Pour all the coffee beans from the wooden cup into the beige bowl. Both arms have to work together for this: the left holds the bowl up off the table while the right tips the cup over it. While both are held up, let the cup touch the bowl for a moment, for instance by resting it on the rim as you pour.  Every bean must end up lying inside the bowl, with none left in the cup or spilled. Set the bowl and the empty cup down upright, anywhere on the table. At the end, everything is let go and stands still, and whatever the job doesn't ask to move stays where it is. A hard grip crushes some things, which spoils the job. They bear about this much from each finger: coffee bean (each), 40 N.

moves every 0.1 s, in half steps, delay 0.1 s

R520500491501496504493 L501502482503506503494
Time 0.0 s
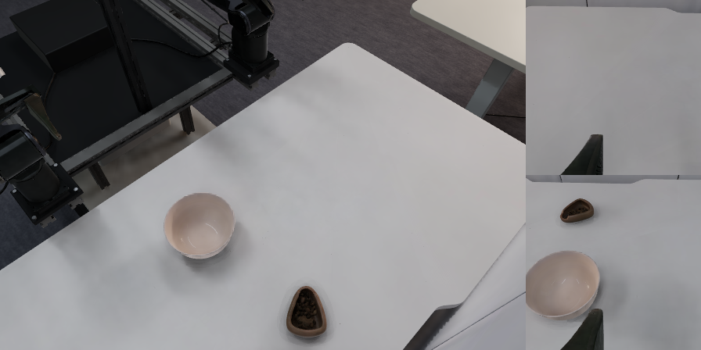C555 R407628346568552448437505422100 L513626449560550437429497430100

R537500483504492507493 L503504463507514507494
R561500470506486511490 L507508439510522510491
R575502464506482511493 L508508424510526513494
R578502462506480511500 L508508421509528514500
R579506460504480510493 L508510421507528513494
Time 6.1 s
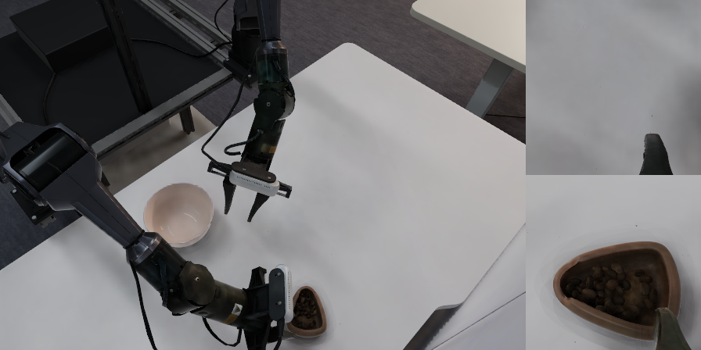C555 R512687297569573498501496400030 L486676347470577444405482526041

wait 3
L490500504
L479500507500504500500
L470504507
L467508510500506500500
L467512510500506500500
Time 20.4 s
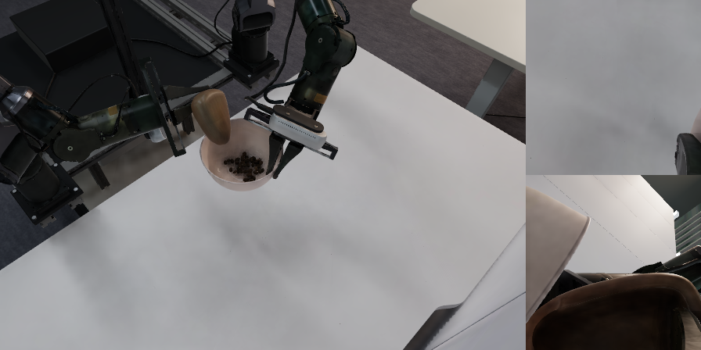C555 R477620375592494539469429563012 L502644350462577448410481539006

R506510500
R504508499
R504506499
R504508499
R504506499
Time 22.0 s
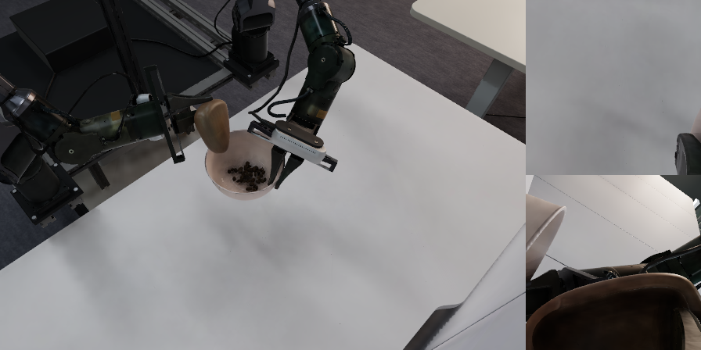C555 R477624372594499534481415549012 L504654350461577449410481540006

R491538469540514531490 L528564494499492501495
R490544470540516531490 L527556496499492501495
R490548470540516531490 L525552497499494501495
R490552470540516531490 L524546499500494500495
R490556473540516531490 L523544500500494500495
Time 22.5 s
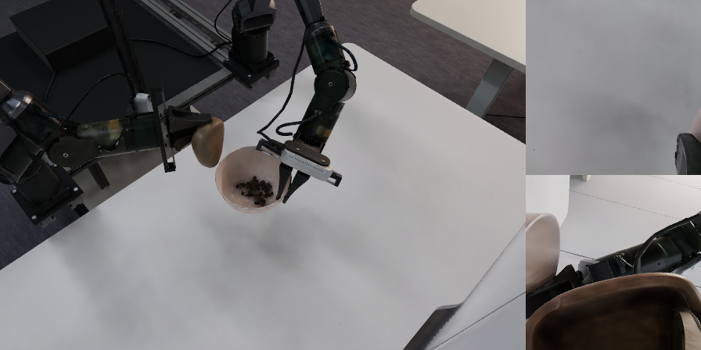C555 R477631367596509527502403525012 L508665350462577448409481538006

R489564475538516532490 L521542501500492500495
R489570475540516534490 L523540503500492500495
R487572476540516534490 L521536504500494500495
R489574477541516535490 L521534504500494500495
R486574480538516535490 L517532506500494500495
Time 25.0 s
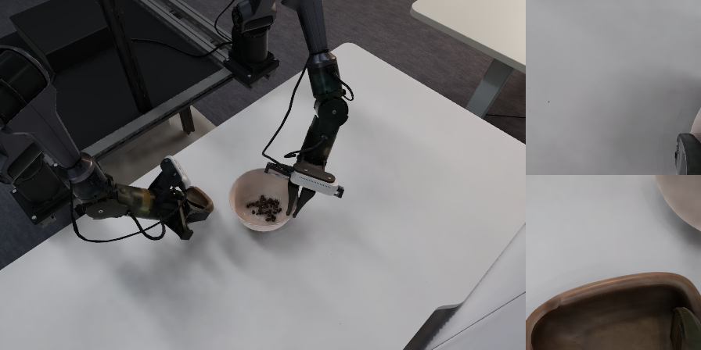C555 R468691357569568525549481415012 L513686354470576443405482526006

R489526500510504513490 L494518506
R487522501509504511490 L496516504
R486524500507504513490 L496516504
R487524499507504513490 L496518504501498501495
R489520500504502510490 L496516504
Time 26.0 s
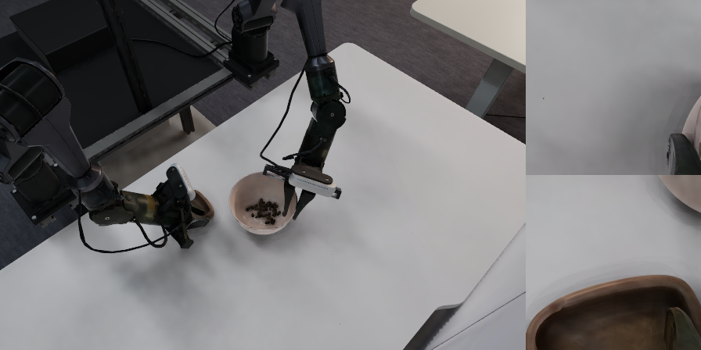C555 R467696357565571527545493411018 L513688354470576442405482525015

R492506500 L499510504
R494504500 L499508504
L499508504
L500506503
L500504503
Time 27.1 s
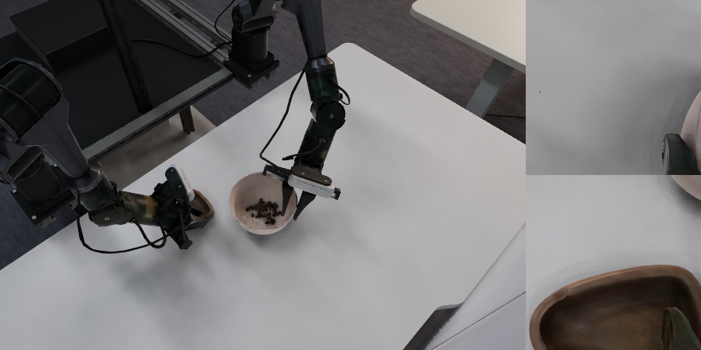C555 R466696357563573528546493412023 L512689355470577444405482526023

R466424489500500500507 L516410524497498500513
R460416489 L518396527496498501507
R460418492 L520398528
R470448496 L513430521
R482476501 L507460513
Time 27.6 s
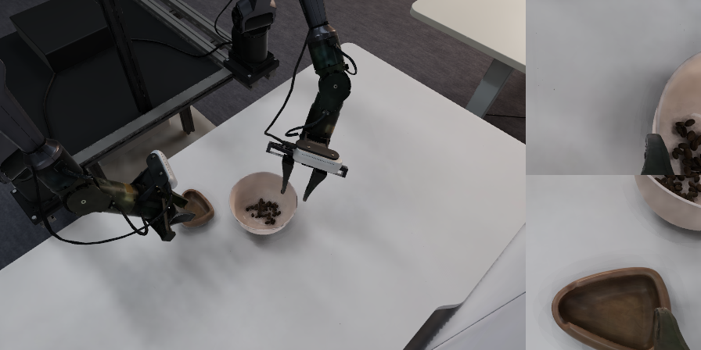C555 R460681354564572527546493412032 L515674359471577443405483526040

R492494503 L503482506
R496498501 L503486503
L503486503
L501486501
L503488500
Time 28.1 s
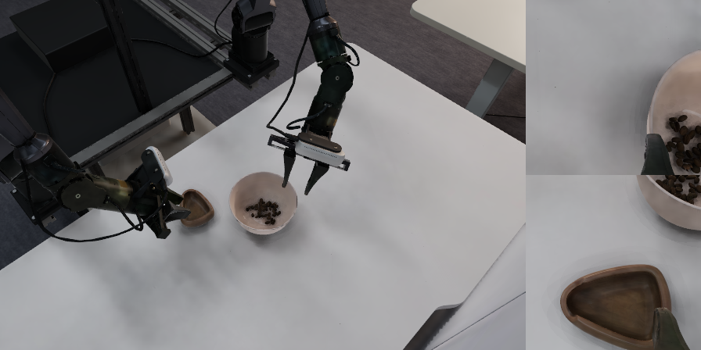C555 R459679354563572528546493412032 L515671361470577443405482526040

L503492500
L503496500
hold
hold
hold
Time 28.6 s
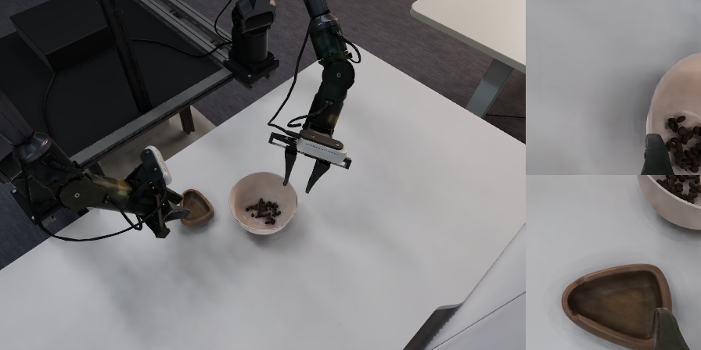C555 R459679354563572528546493412032 L515671361470576443405482526040

hold
hold
hold
hold
hold
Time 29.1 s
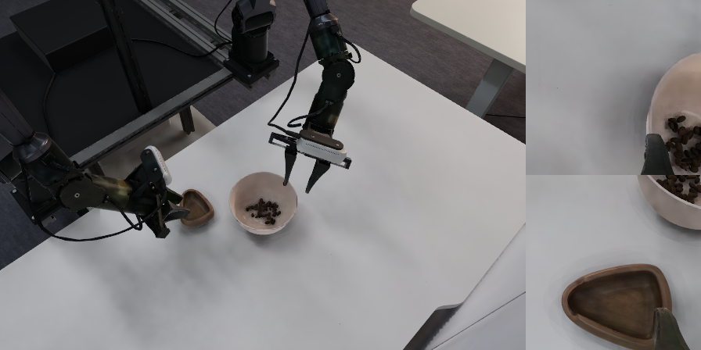C555 R459679354563572528546493412032 L515671361470576443405482526040

hold
hold
hold
hold
hold
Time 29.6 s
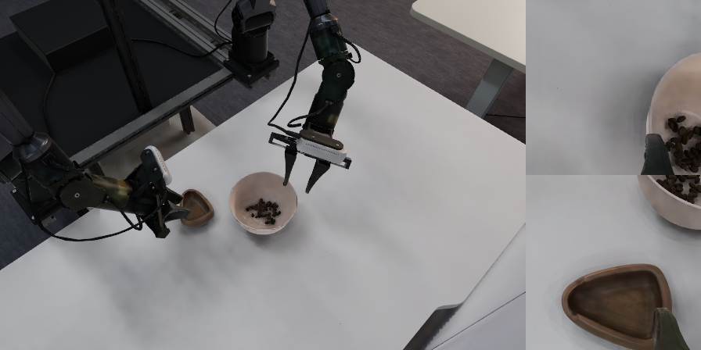C555 R459679354563572528546493412032 L515671361470576443405482526040

done
